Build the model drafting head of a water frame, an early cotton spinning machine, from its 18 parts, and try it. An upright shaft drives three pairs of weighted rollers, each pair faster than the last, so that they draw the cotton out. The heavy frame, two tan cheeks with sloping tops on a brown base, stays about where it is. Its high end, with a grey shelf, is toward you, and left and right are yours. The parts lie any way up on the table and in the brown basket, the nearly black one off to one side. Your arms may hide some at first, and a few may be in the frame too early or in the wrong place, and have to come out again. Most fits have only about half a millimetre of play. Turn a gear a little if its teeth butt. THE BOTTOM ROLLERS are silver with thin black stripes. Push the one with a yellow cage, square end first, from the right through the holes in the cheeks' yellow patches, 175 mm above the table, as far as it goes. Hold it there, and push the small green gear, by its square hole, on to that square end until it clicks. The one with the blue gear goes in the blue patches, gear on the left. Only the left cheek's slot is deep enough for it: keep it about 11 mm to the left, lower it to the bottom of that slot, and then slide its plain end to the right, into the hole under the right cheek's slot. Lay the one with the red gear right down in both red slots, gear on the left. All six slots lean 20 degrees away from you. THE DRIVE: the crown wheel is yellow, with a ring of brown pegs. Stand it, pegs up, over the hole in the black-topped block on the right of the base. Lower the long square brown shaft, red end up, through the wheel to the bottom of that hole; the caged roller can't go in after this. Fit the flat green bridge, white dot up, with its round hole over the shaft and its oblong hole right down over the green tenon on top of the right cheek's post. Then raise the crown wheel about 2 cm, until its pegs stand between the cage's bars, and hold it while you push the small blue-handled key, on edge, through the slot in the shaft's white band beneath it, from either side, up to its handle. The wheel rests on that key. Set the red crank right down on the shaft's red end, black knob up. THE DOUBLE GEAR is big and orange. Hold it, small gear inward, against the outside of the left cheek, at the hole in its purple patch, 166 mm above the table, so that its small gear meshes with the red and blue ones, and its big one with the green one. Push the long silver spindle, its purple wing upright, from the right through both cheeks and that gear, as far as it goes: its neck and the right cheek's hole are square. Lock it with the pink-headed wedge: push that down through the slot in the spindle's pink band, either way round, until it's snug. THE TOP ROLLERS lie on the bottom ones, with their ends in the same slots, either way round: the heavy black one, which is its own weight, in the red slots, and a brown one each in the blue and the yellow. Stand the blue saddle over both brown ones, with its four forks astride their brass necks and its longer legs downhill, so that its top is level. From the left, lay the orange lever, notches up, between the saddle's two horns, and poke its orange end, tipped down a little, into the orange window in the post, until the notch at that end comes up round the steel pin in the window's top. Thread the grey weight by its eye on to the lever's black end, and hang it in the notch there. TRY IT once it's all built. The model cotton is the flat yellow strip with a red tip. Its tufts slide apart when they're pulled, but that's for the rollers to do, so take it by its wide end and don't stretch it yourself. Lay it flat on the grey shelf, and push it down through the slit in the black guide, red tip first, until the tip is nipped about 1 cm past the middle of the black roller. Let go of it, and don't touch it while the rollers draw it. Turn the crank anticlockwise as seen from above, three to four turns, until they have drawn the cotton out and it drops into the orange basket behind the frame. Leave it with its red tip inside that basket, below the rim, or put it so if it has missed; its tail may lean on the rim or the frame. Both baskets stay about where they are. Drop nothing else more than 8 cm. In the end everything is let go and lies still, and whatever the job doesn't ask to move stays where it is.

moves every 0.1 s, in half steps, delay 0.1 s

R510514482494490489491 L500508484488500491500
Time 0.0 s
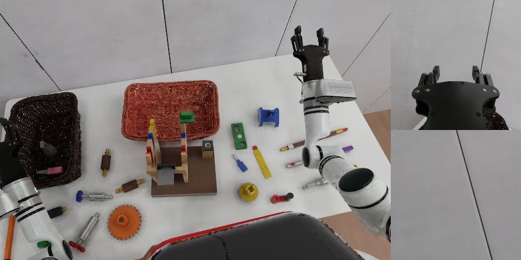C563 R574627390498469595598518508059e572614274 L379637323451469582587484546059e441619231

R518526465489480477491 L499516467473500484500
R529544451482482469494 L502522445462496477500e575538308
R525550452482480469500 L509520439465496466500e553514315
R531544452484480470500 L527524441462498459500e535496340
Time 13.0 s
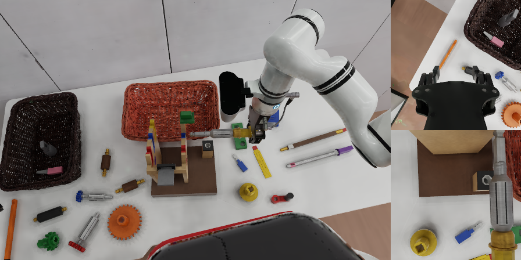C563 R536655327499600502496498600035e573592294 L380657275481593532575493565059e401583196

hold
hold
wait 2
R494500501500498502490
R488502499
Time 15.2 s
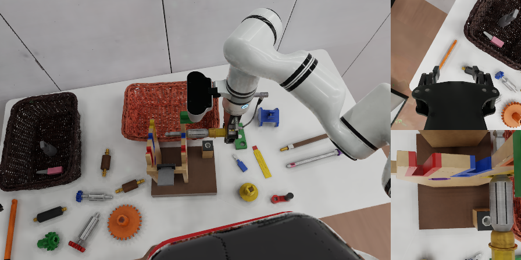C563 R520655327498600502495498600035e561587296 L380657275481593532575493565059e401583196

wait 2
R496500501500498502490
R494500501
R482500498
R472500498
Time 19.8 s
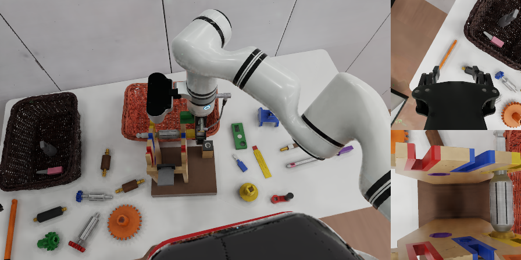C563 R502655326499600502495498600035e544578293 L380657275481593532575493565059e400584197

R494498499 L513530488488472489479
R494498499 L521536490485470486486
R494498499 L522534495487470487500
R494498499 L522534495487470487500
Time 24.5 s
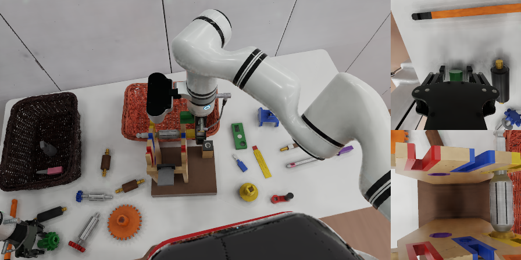C563 R502655326499600502495498600035e544578293 L396696264512598484491517598026e409598233

R494498499 L501504494500500500475
R494498499 L501502496500500500478
R494498499 L499502496498500500478
R494498499 L499502496498500500478
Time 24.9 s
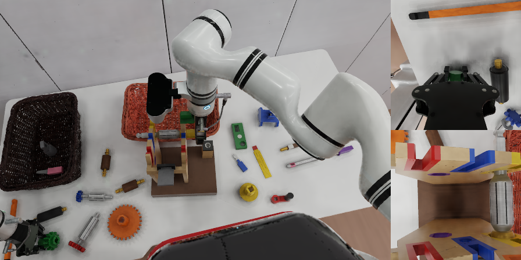C563 R502655326499600502495498600035e544578293 L396696264513598484492517598023e410598232

R494498499 L501502496
R494498499 L501502496
R494498499 L499502496
R494498499 L499502496
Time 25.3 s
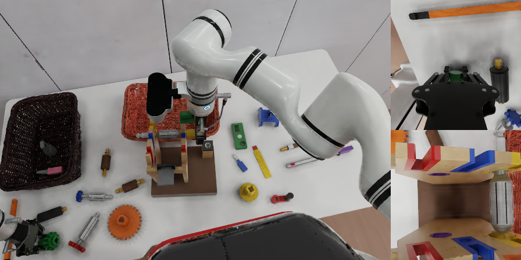C563 R502655326499600502495498600035e544578293 L396696264513598484492517598023e409597232

R494498499 L501502496
R494498499 L501502496
R494498499 L501502496
R494498499 L501502496
R494498499 L501502496
R494498499 L501502496
R494498499 L501502496
R494498499 L501502496
R494498499 L501502496
R494498499 L500474498
R494498499 L502446498
R494498499 L513444523509500506490
R494498499 L530456541518498510490
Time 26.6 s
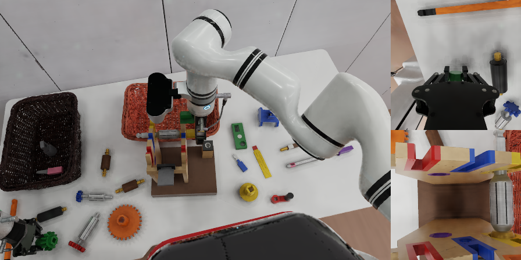C563 R502655326499600502495498600035e544578293 L397688265511598486490515598023e408597229

R494498499 L541464546521500509490
R494498499 L543468546519502508490
R494498499 L544470551520502511490
R494498499 L546472553520500511490
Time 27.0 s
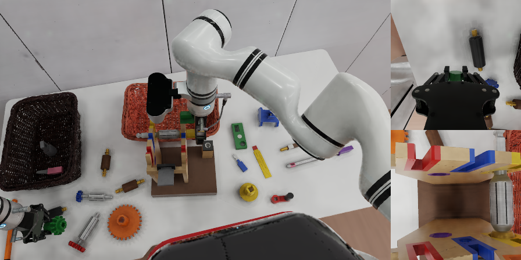C563 R502655326499600502495498600035e544578293 L406681276504600500489500599023e408599223

R494498499 L528484529511500505490
R494498499 L530482531513502505490
R494498499 L536474543516500510490
R494498499 L550470554521502509490
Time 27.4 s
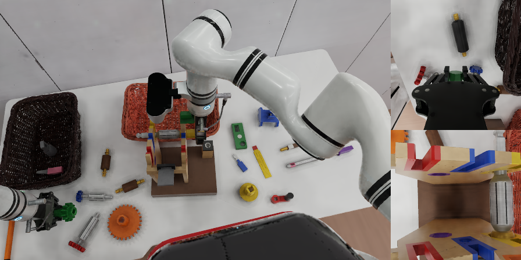C563 R502655326499600502495498600035e544578293 L412677283498599511488489599023e410602222

R494498499 L532482534513502505490
R494498499 L531482536513502507490
R494498499 L537474545516500510490
R494498499 L551468558521502509490
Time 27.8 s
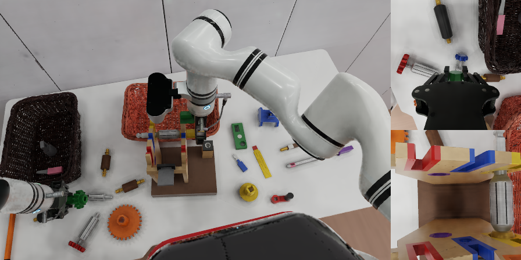C563 R502655326499600502495498600035e544578293 L419673291493597521489478597023e413605224

R494498499 L531480536513502505490
R494498499 L533480536513502507490
R494498499 L537474545518498510490
R494498499 L553466559523502509490
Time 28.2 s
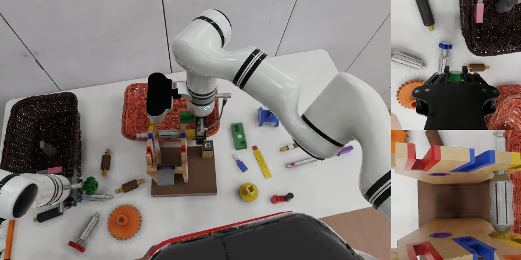C563 R502655326499600502495498600035e544578293 L426669299487594531490467594023e417607227

R494498499 L533478536513502505490
R494498499 L533478536513502505490
R494498499 L537474545516498510490
R494498499 L553468557521500509490e546520535
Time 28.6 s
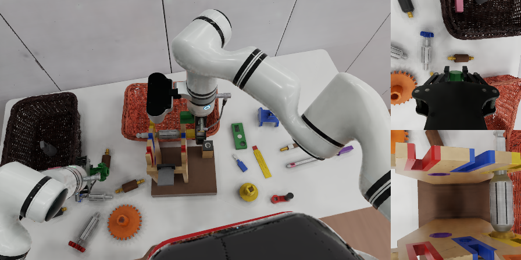C563 R502655326499600502495498600035e544578293 L433664307481589541491457590023e422610231

R494498499 L535478536513502505490
R494498499 L533480534513502505490
R494498499 L533476538515500507490
R494498499 L540474542515500507490
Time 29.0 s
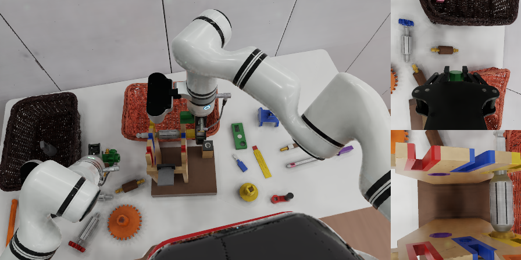C563 R502655326499600502495498600035e544578293 L440660315478584550494447585023e428612236

R494498499 L529478535513500507490
R494498499 L520488521507502504490
R494498499 L515490518506500501490
R494498499 L515488518508500502490
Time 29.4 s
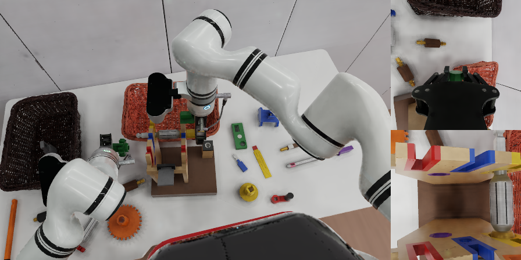C563 R502655326499600502495498600035e544578293 L444658319474580555495443582023e431613240

R494498499 L517488518507502504490e500492516
R494498499 L515490516505500503490e496488518
R494498499 L509488516
R494498499 L507488514505500503490
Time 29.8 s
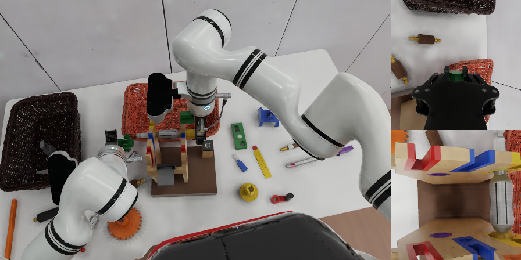C563 R502655326499600502495498600035e544578293 L446656322473577557496440580023e432612242

R494498499 L510490512506500501490
R494498499 L512492511
R494498499 L506494510
R494498499 L503496505e492492507
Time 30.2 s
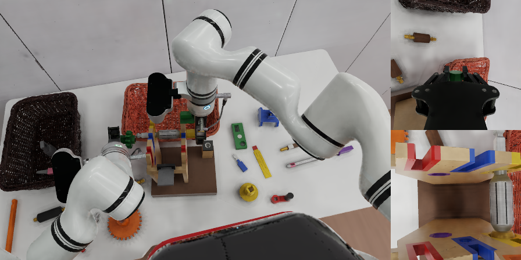C563 R502655326499600502495498600035e544578293 L448655324473576559497438578023e433611243

R494498499 L502496502e493492505
R494498499 L499494504
R494498499 L499496504
R494498499 L499496504
